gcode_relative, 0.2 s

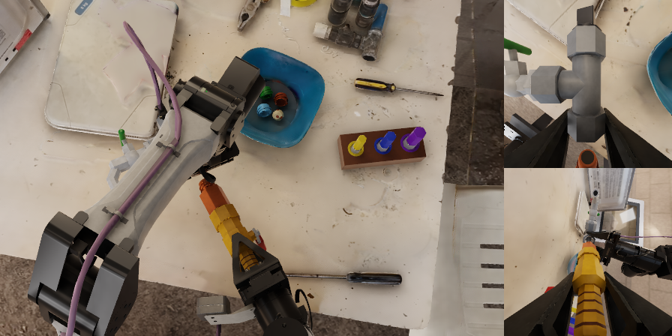R 224 41 157, 76 59 -27, 22 17 96, 38. L 352 146 112, 0 25 -97, 58 -79 -21, 40. Camera 142 12 990, 23 4 -97, 17 -99 0

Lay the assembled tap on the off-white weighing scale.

T1 G91 G1 X1.4 Y1.4 Z-1.3 A0.0 B0.2 C-0.2 S0.0
T2 G91 G1 X0.3 Y0.1 Z-0.3 A-0.1 B0.2 C-0.1 S0.0
